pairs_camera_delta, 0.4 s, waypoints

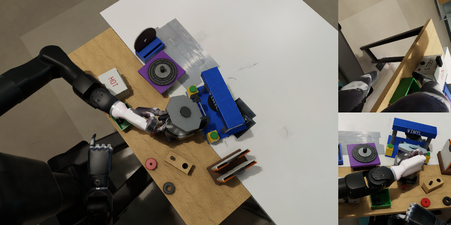R -268 107 838, -37 -50 78, 10 -86 -50, 48, tips -19 75 183, -19 138 191, -27 87 128, -44 92 126, -64 97 121. L -5 12 745, 93 -35 12, 37 89 -28, 9, tips -2 108 162, -4 145 167, 13 111 115, 30 104 112, 46 110 111. Camera 917, -1 -27 -96

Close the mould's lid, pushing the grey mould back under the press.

R: position x=+1 y=-1 z=+1 rotation rx=+0.2 ry=-0.1 rz=+0.2 grip=-3 thumb thumb_x=+0 thumb_y=+0 thumb_z=+0 index index_x=+0 index_y=+1 index_z=+0 | L: position x=-14 y=+21 z=+45 rotation rx=+0.8 ry=+0.2 rz=+0.0 grip=-4 thumb thumb_x=+0 thumb_y=-1 thumb_z=+0 index index_x=+0 index_y=+1 index_z=+0
